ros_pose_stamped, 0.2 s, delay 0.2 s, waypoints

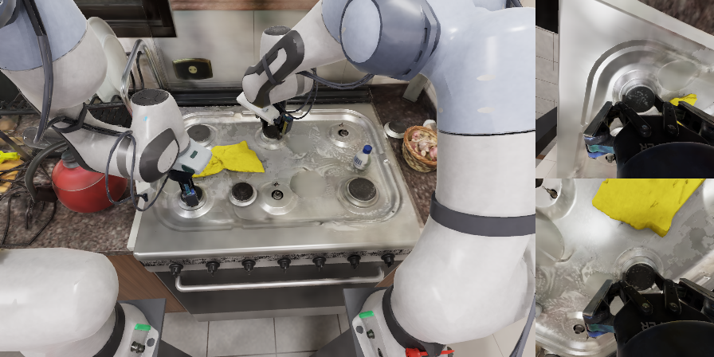R 599 -72 21, 0 0 -100, 70 71 0, 63. L 357 175 19, 0 -4 -100, 94 33 -1, 63. Camera -107 2 719, 59 -5 -80, -6 -100 3
right_pose: {position: {x: 0.5993, y: -0.0721, z: 0.0212}, orientation: {x: -0.381, y: -0.925, z: -0.001, w: 0.002}}
right_gripper: {position: 0.0629}
left_pose: {position: {x: 0.3571, y: 0.1746, z: 0.0192}, orientation: {x: 0.578, y: 0.816, z: -0.016, w: 0.011}}
left_gripper: {position: 0.0633}

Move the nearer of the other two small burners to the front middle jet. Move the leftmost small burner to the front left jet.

right_pose: {position: {x: 0.5999, y: -0.0720, z: 0.0237}, orientation: {x: -0.376, y: -0.927, z: -0.001, w: 0.000}}
right_gripper: {position: 0.0779}
left_pose: {position: {x: 0.3571, y: 0.1746, z: 0.0191}, orientation: {x: 0.574, y: 0.819, z: -0.015, w: 0.012}}
left_gripper: {position: 0.0779}
